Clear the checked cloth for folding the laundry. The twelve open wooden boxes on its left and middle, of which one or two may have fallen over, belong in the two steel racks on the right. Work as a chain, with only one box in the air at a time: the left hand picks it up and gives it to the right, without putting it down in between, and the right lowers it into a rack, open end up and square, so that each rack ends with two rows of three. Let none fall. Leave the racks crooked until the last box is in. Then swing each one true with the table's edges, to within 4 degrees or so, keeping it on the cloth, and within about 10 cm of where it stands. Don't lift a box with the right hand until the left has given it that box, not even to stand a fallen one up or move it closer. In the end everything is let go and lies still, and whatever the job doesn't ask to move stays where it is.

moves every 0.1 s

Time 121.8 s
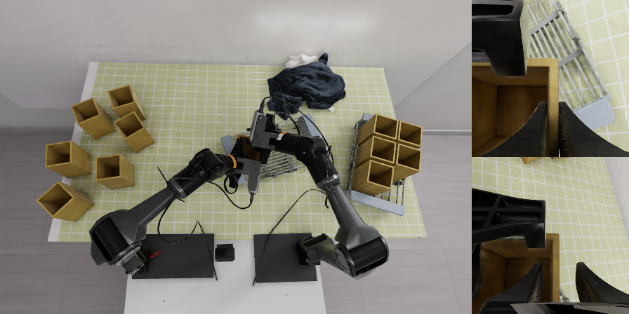C569 R517683334443568546516455588030 L516690317547583530484542411006

R498506500
R499505499
R500505499
R501504499
R501504499
R501504498
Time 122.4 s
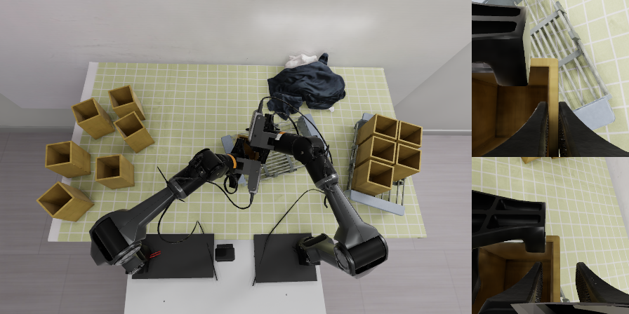C569 R516684334443568546516455588030 L516690317547583530484542411006

R501504499
R500502499
hold
hold
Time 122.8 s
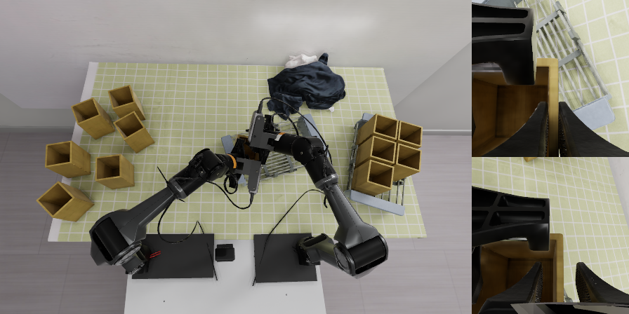C569 R516685334443569545516456588030 L516690317547583530484542411006

hold
hold
R500500500500500500470
R500500500500500500470
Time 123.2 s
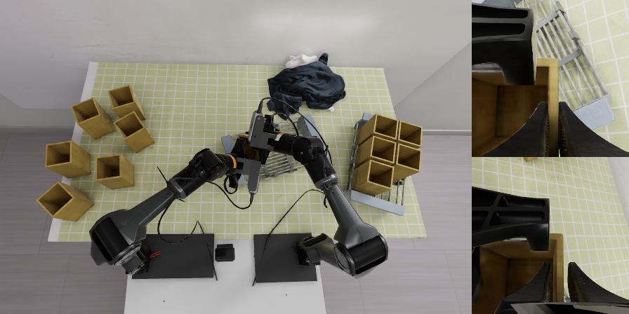C569 R516685334443569545517456588011 L516690317547583530484542411006

R500500500500500500485
R500500500500500500495
R500499500500499500495
R500499500500499500495
L500500500500500500525
L500500500500500500525
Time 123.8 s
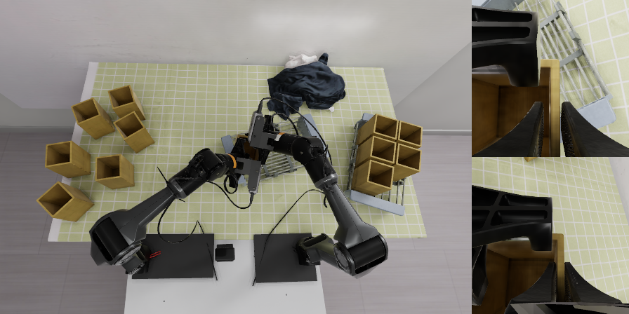C569 R516686334443569545516456589006 L516689317547582531484543411020

L500501499500500500517
R500496500 L499504499
R500495500 L499505499
R500495500 L499505499
R500496501 L499505499
R505503503 L494497496
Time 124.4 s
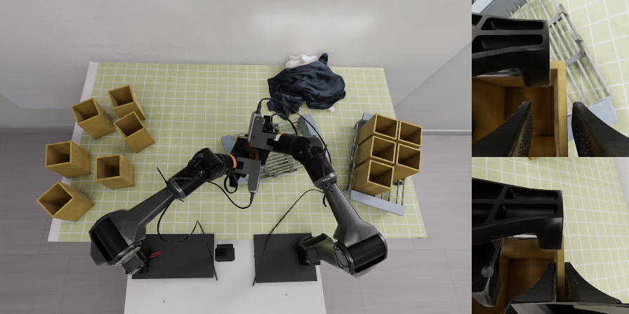C569 R516686334443570544515457589006 L516689317548582531484543411030

R509510506 L490489493
R523508509502504500495 L480481491499497500500
R534503512502507499495 L472477491498494500500
R528498510502506499495 L477483494498494500500
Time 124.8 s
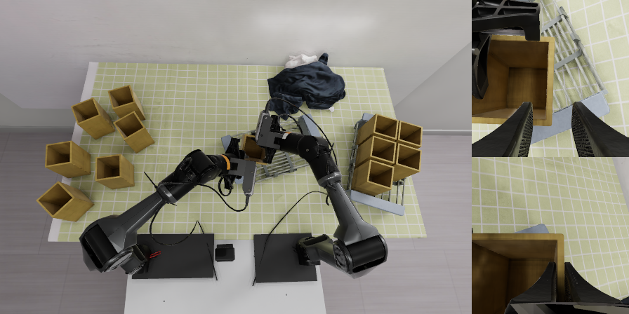C569 R522689336445570545518457589006 L512683315549581532486543411030

R530493506503508499495 L475492500498491500500
R534492501502509499495 L473499504498487500500
R539491500501511499495 L471501506497485499500
R542491497501513499495 L472500509497484498500
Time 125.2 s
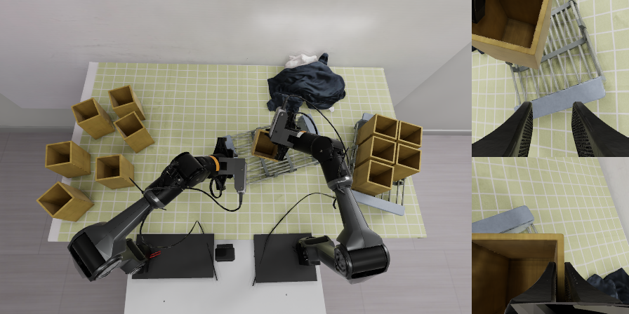C569 R534686339451569554528454584006 L503680315545581536500541409030

R543491495500514499495 L473500512498483497500
R542492494500515500495 L475500512498484497500
R542491492500515500495 L475501514498483497500
R543491491500516500495 L475501515498482497500
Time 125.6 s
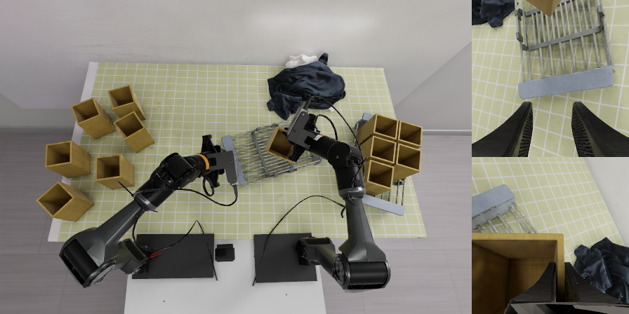C569 R548682338461568562542453578006 L495680317541581542518538409030

R539491491500515500495 L477502514498483498500
R539491490500516500495 L477502514498483497500
R541491489500516500495 L476502515498483497500
R537493489499515500495 L478502514498484497500
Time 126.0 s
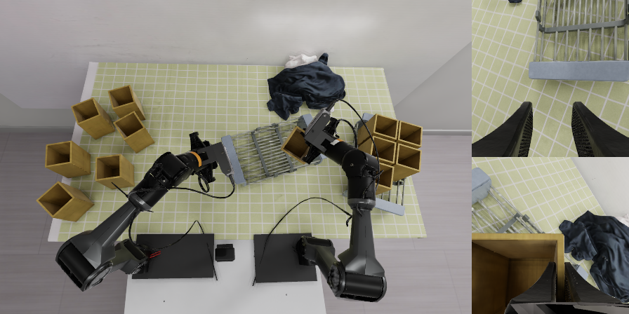C569 R561678335472567568555453569006 L487681321536581547536535413030

R538493488499515500495 L477502515498484497500
R539491487500516500495 L476503516498483497500
R536490488501515500495 L478503515498484498500
R536489488501516500495 L477503515498483497500
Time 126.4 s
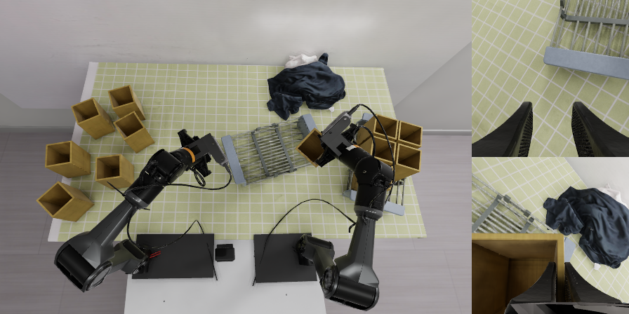C569 R573676332483568572566454559006 L480681325530581551553531421030

R538488487501517500495 L475503515498483497500
R535488488501515500495 L478504514498484498500
R536488486501515499495 L477504514499484497500
R538487485502516499495 L476504515498483497500
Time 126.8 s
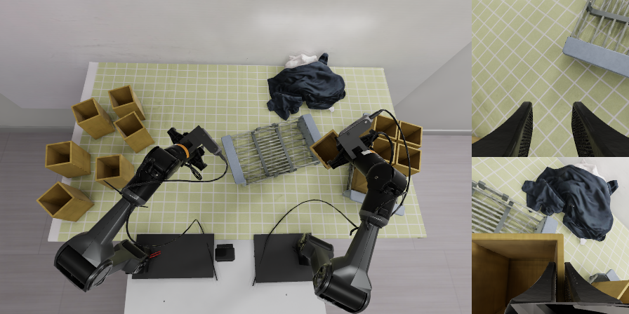C569 R585673328496567574576454547006 L473682329523581554567527431030

R534488486501515499495 L478505514498484498500
R536488486501516499495 L478505514498484498500
R538488485501516499495 L476506515498483498500
R535489486501515499495 L478507514497484498500
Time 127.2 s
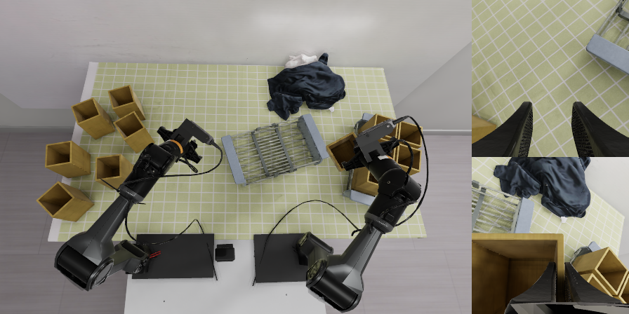C569 R597670324509567574582453532006 L467683332517581556580523444030

R536489485501515499495 L477508514497484498500
R538490484501516500495 L477508514497483498500
R538491484501515500495 L477508514497484498500
R539492485501515501495 L477508514498484498500
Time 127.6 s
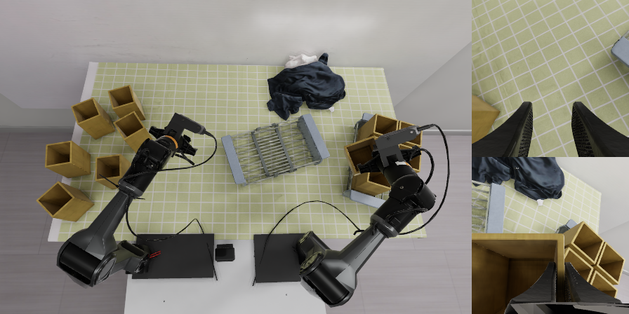C569 R609666318522566572586452517006 L460685335510582557589518459030

R541493485500515501495 L477507514498483498500
R540494486500515501495 L477506513498483498500
R541494485501514502495 L477506514498483498500
R543496484501514502495 L476506514497483498500
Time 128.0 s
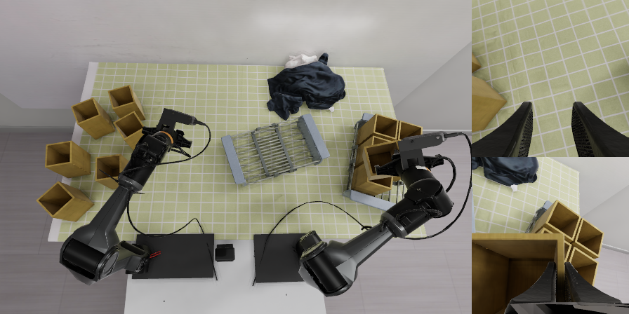C569 R622664313533566568588453502006 L454687339503582557596514475030

R542496484500513502495 L476506513498484498500
R541498485500512503495 L476507513498483498500
R542499484500512504495 L476507513498483498500
R541500484501511504495 L476507512498483498500
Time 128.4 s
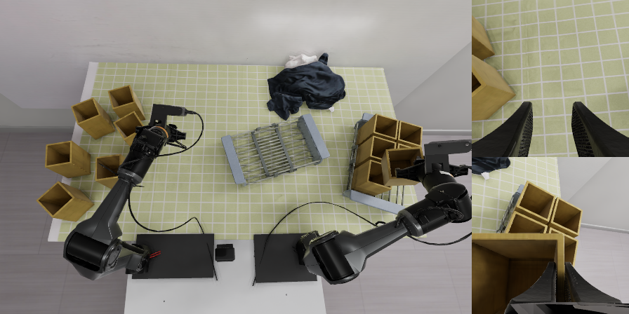C569 R636663308540567562589456490006 L447689342496583555599509493030

R541503484501511504495 L476507512498483498500
R541505485501510505495 L475507512498483498500
R539506485501510505495 L476507512498483498500
R538513486501509507495 L476508512498483498500
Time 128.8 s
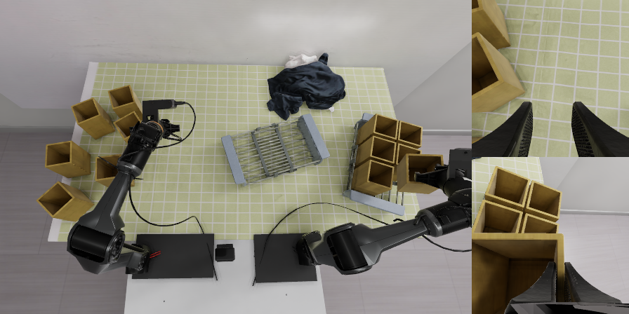C569 R649665303544569558590460480006 L441692346490584553599505511030

R536520487501509509495 L475508512498483498500
R534523488501508509495 L476508511498484498500
R529529492501507511495 L475509511498483498500
R526532495501506512495 L475509511498483498500
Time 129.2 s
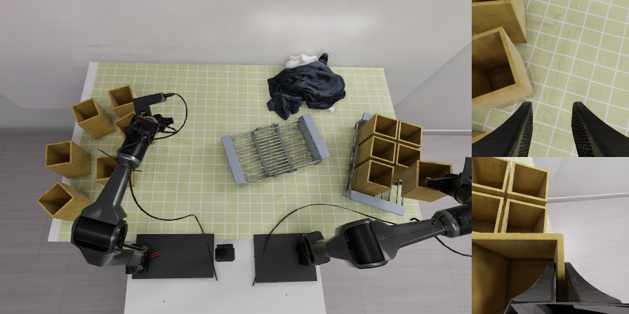C569 R659674299540574554591470473006 L434694349484586549596502529030

R523533497502505513495 L476509510498483499500
R519534502503504514495 L476510511498483499500
R513533506503503513495 L477510510498484499500
R508529509503503512495 L478509509498486499500
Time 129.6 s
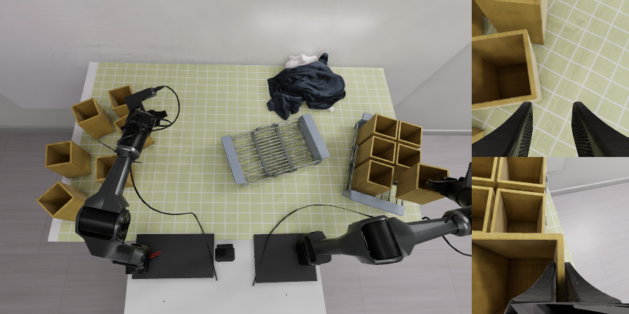C569 R665685300532578554593484468006 L428698352478587545589499545030

R506525508502502511495 L481508507498488499500
R503516506502502507495 L486505505498492500500
R501514506501501506495 L489507505499494501500
R499512506501500505495 L490508505499496501500
